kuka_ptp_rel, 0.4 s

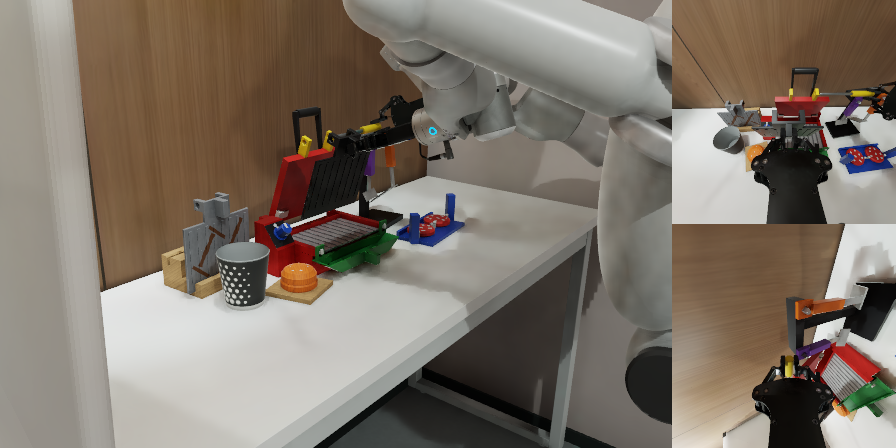R joints 40 27 -28 -95 128 -19 -52, 652 -145 228, 88 26 -40, -41 -1 -91, 15. L joints -112 27 122 -119 -121 -24 73, 528 77 237, 93 2 -36, 2 -100 -1, 12. Camera -152 909 467, 62 -71 -32, -75 -66 0

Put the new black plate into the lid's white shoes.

R: GRIP(0.0)
L: PTP_REL {A1 1.92, A2 -10.88, A3 5.86, A4 9.20, A5 4.08, A6 -7.91, A7 0.31}
L: GRIP(0.0)
